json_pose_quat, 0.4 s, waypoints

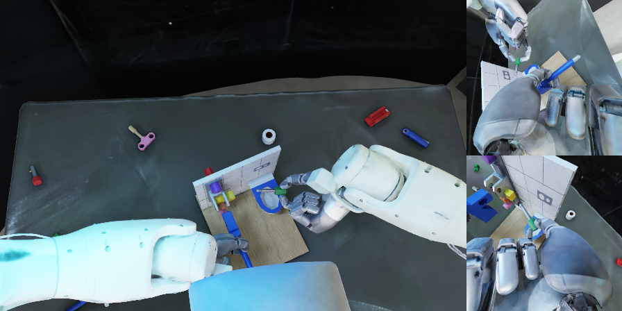R 395 -71 156, 43 79 -44, 79 -9 61, 14, tips -39 -85 195, -36 -104 194, -20 -77 98, -1 -80 91, 17 -86 81. L 277 23 163, 2 -87 -49, -26 47 -84, 10, tips -40 89 191, -41 106 191, -20 75 101, 1 78 94, 18 84 83. Camera 176 51 1037, 33 -2 -94, -6 -100 0
{"right": {"position": [0.395, -0.071, 0.156], "rotation": [0.085, -0.520, -0.671, -0.522], "gripper": 0.014, "thumb": [-0.039, -0.085, 0.195], "index": [-0.036, -0.104, 0.194], "middle": [-0.020, -0.077, 0.098], "ring": [-0.001, -0.080, 0.091], "little": [0.017, -0.086, 0.081]}, "left": {"position": [0.277, 0.023, 0.163], "rotation": [0.056, 0.117, -0.857, 0.499], "gripper": 0.010, "thumb": [-0.040, 0.089, 0.191], "index": [-0.041, 0.106, 0.191], "middle": [-0.020, 0.075, 0.101], "ring": [0.001, 0.078, 0.094], "little": [0.018, 0.084, 0.083]}}

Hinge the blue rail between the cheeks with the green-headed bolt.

{"right": {"position": [0.410, -0.046, 0.162], "rotation": [0.001, -0.326, -0.780, -0.534], "gripper": 0.000, "thumb": [-0.039, -0.084, 0.195]}, "left": {"gripper": 0.000, "thumb": [-0.041, 0.089, 0.191], "ring": [0.000, 0.078, 0.094]}}
